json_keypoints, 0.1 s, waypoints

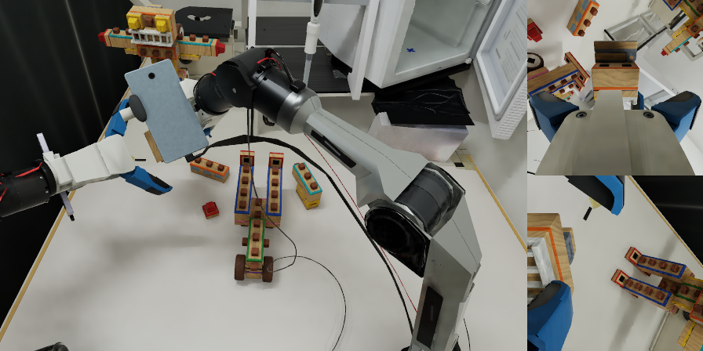R 410 109 227, 46 48 -75, 64 40 65, 28. L 368 154 216, 70 -64 -31, 65 40 64, 90. Camera -136 -16 705, 66 -5 -75, -3 -100 5
{"right": {"points": [354.9, 51.7, 316.6, 394.9, 99.4, 211.2, 426.0, 118.8, 242.9]}, "left": {"points": [283.8, 230.6, 253.5, 404.0, 175.8, 251.7, 332.3, 131.7, 180.7]}}

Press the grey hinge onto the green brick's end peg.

{"right": {"points": [354.0, 50.7, 317.4, 403.4, 104.1, 221.4, 416.1, 112.2, 234.5]}, "left": {"points": [297.0, 223.5, 246.6, 418.2, 170.8, 245.9, 347.6, 125.9, 173.2]}}
